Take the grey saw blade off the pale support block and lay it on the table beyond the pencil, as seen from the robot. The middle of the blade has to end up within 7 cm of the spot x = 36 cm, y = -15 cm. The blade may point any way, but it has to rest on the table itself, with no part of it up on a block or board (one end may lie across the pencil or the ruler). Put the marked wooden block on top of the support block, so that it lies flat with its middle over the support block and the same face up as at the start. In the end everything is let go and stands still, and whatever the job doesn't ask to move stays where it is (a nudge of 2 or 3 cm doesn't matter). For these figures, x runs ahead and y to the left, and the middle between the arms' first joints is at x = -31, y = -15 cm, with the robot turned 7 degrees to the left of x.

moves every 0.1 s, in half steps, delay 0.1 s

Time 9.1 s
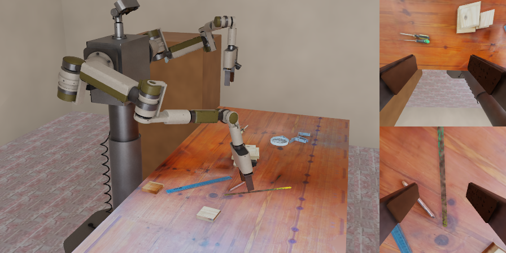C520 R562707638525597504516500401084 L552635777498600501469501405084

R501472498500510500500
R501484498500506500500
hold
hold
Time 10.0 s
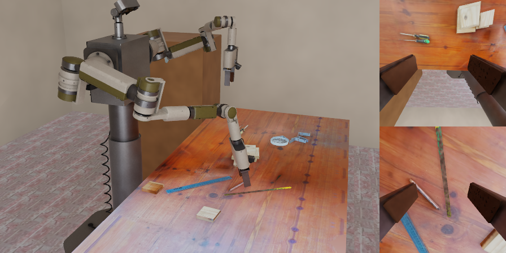C520 R555704640521598506506504400084 L552635777498600501469501405084

R378516515511522522500
R357514517512524528500
R338508516511524530500
R324500515508524530500
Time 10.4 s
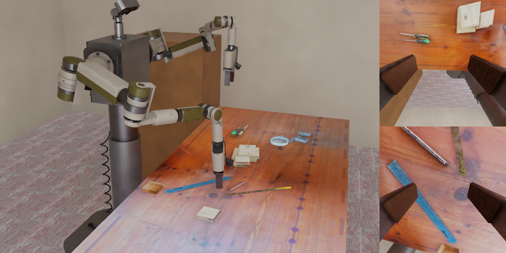C520 R524707644502599512486512402084 L552635777498600501469501405084

R318494510504524532500
R320488507502522533500
R331482502499520529500
R347478499497516525500
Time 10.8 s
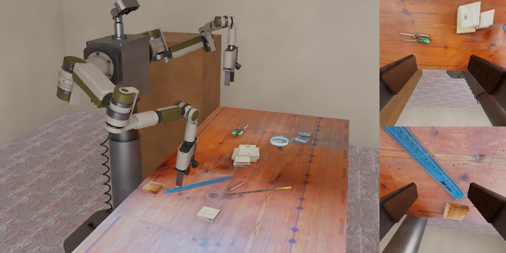C520 R485704646481597515466508406084 L552635777498600501469501405084

R372478499497512522500
R406482498496510517500
R446490497497506508500
R481496499
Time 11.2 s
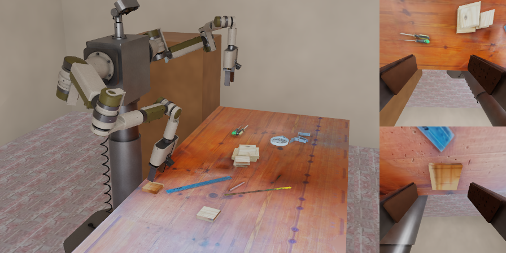C520 R463701646470594515459501409084 L552635777498600501469501405084

hold
hold
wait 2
R500512500
R499522502
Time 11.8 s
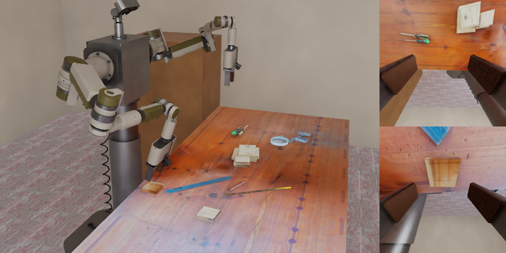C520 R463701646470594515458501409084 L552635777498600501469501405084

R496526502
R499526502
R499526502501502503500
R497526501
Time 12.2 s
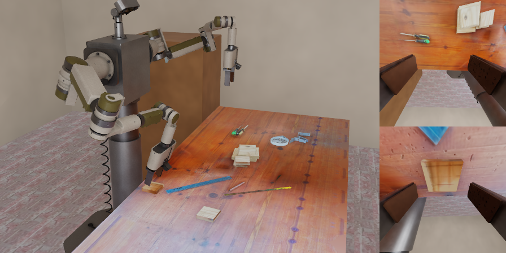C520 R462707646469594515457500410084 L552635777498600501469501405084

R497524501
R499524502
R499526502
R499526502
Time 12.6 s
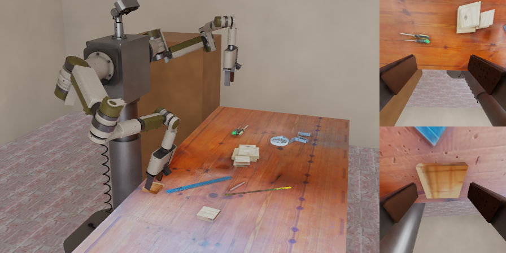C520 R462712646469594515457500410084 L552635777498600501469501405084

R500518500
R498512499
R499506502500498500460
R499500502500498500460
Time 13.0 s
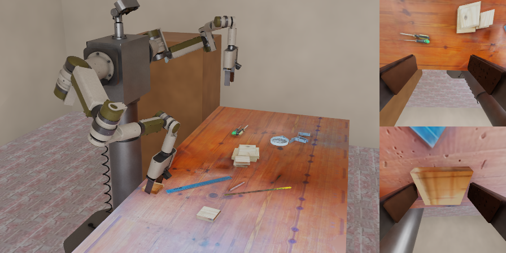C520 R462715646469594515457500410069 L552635777498600501469501405084

R500500500500500500460
R500500500500500500460
R500500500500500500460
R500496500
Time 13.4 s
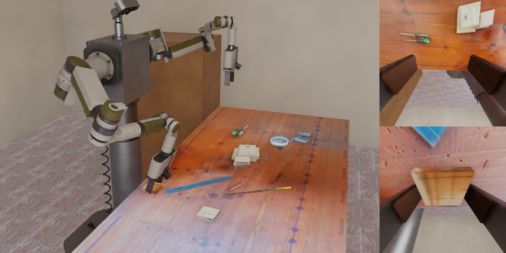C520 R462715646469594515457500410069 L552635777498600501469501405084

R500492500
R500484500
R500476500
R503474499
R503474499
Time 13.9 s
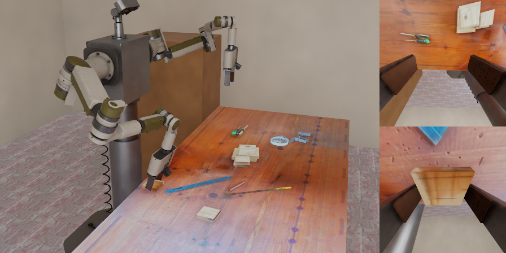C520 R462711646469594515458501409069 L552635777498600501469501405084

R501474498
R501474498
R501474498
R503474499
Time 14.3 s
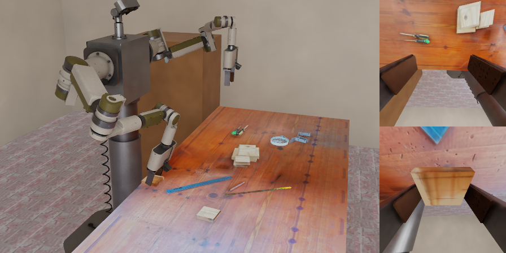C520 R462705646469594515458501409069 L552635777498600501469501405084

R503486499
hold
hold
hold
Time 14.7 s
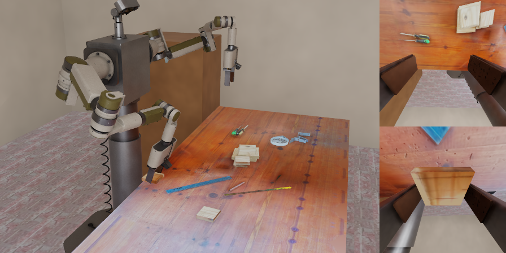C520 R463704646469594515458500409069 L552635777498600501469501405084

R505502496
R521506488
R541510472498500499490
R560512459496500499490
R574514449
R585512440497498501490
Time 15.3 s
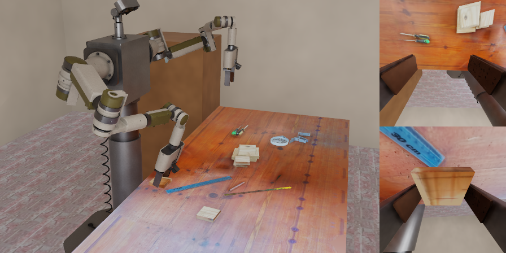C520 R475706637469594513458499409069 L552635777498600501469501405084

R591510432
R592506427
R591500422497502501490
R587494419
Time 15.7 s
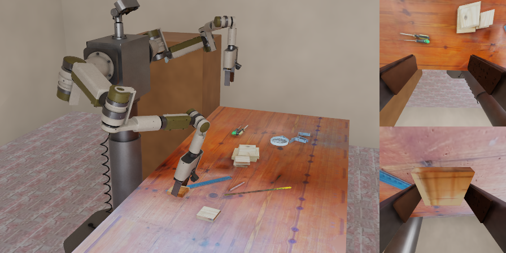C520 R495708620468594511458497409069 L552635777498600501469501405084

R582490421
R575486423503502499490
R565484431
R553482437503502499490
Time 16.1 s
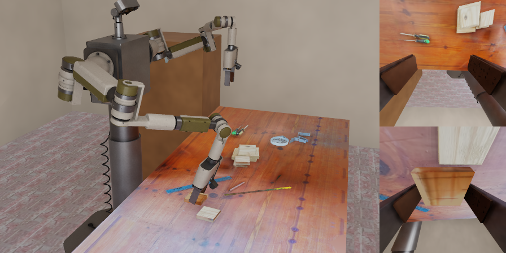C520 R511705603468594512457498410069 L552635777498600501469501405084

R544482448504502498490
R535484456
R523486470
R513492485501500498490
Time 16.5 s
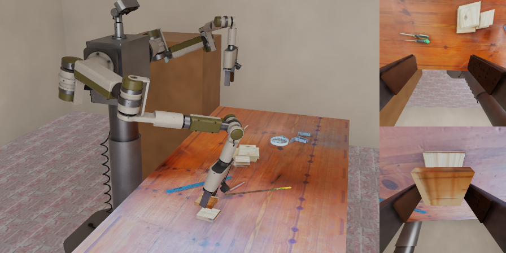C520 R518702594469594514457499410069 L552635777498600501469501405084

R506498495
hold
hold
hold
